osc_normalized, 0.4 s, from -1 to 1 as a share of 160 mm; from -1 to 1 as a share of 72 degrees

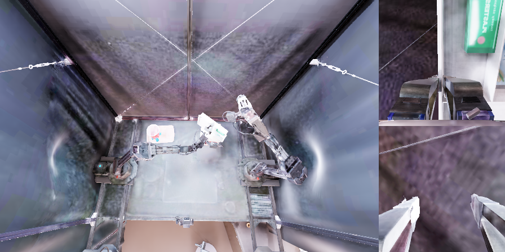R 345 -312 445, 86 4 -51, 43 48 76, 46. L 281 -165 246, 77 -63 -2, -1 2 -100, 2. Camera -202 0 1256, 42 -1 -91, 1 -100 1

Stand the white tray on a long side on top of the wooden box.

[0.000, 0.000, 0.000, 0.000, 0.000, 0.000, -0.46, -0.003, -0.002, -0.009, 0.000, 0.000, 0.000, 1.00]
